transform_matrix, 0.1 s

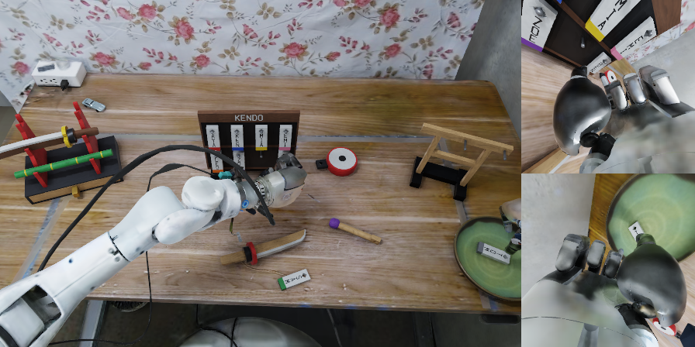R 403 -570 93, -3 -8 -100, -93 37 0, 39, tips 29 -134 247, 29 -183 246, 29 -143 144, 51 -138 138, 63 -148 117. L 578 -80 111, 93 -1 -38, -1 -100 0, 35, tips -45 147 230, -43 192 230, -14 157 133, 6 160 130, 24 168 117. Camera 32 -28 877, 57 0 -82, -1 -100 0
right matrix: -0.370 -0.929 -0.033 0.403 -0.925 0.371 -0.082 -0.570 0.088 0.000 -0.996 0.093; gripper: 0.039; thumb: 0.029 -0.134 0.247; index: 0.029 -0.183 0.246; middle: 0.029 -0.143 0.144; ring: 0.051 -0.138 0.138; little: 0.063 -0.148 0.117
left matrix: 0.375 -0.010 0.927 0.578 0.000 -1.000 -0.010 -0.080 0.927 0.004 -0.375 0.111; gripper: 0.035; thumb: -0.045 0.147 0.230; index: -0.043 0.192 0.230; middle: -0.014 0.157 0.133; ring: 0.006 0.160 0.130; little: 0.024 0.168 0.117

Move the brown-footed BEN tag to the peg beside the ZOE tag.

right matrix: -0.369 -0.929 -0.034 0.403 -0.925 0.371 -0.081 -0.570 0.088 0.001 -0.996 0.093; gripper: 0.041; thumb: 0.029 -0.135 0.247
left matrix: 0.376 -0.001 0.926 0.579 -0.006 -1.000 0.002 -0.087 0.926 -0.006 -0.376 0.111; gripper: 0.037; thumb: -0.044 0.148 0.230; index: -0.043 0.191 0.229
